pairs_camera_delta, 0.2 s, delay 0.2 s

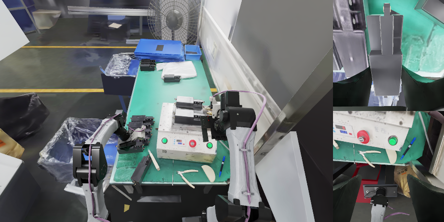R 209 120 645, -2 28 96, 100 -5 4, 87. L -232 210 892, 33 64 70, 10 71 -70, 50. Camera 863, -2 -69 -73

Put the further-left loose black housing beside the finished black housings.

R: position x=+0 y=+0 z=+0 | L: position x=+10 y=+1 z=-1 rotation rx=+0.4 ry=+2.3 rz=+0.2 grip=-42
